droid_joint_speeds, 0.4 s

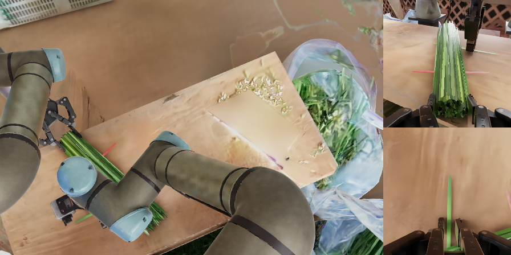R joints 119 -81 131 -140 -90 115, 299 69 16, 0 1 -100, 100 7 0, 18. L joints 73 -45 80 -76 -124 -24, 490 86 16, -77 -34 -54, -40 92 0, 46. Camera -16 -32 1353, 30 -13 -95, -39 -92 0

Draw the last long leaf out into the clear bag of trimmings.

[0.00, 0.01, 0.01, -0.01, 0.00, 0.00, 0.79, 0.00, 0.00, 0.00, 0.00, 0.00, 0.00, 0.52]
